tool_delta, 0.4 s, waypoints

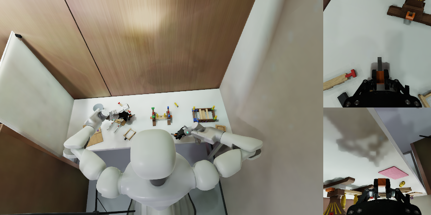R 82 1240 506, -53 83 16, -42 -9 -90, 14. L -292 1236 678, 61 70 38, 44 10 -89, 14. Camera 1298, -2 85 52, 100 3 0

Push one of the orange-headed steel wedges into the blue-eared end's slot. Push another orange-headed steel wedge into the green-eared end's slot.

R482472501491507551486 L541506485521475540486
